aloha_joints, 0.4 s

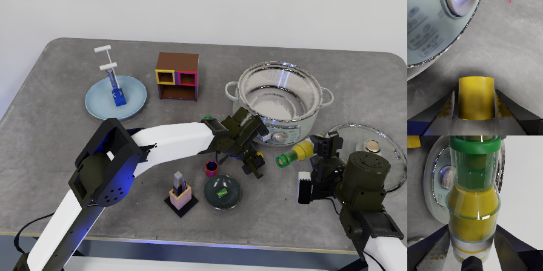R joints -1 45 22 2 -11 -96, 307 -272 169, 90 19 -39, 37 14 92, 42. L joints -50 136 105 -24 7 14, 359 -162 16, 24 -51 -83, -91 -42 -1, 38. Camera -78 -30 726, 58 2 -81, 5 -100 1
[-0.873, 2.376, 1.826, -0.418, 0.116, 0.240, 0.43, -0.025, 0.778, 0.385, 0.030, -0.193, -1.678, 0.48]

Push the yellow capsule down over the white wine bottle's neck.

[-0.873, 2.376, 1.825, -0.414, 0.116, 0.240, 0.21, -0.025, 0.778, 0.385, 0.030, -0.193, -1.678, 0.00]
